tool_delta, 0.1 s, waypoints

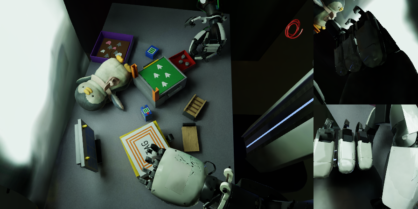R 157 646 564, -48 83 -27, -55 -5 84, 17, tips 42 94 67, 45 51 72, 24 75 5, 38 73 -10, 51 70 -25. L 26 490 97, -6 67 74, -93 -31 20, 35, tips 34 -99 76, 37 -39 78, 22 -73 12, 37 -72 -1, 51 -71 -14. Camera 678, 0 89 46, 100 0 0

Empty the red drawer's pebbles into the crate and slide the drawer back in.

R518550479477491511483t500500500 L500500500500500500505t500500500i500500500
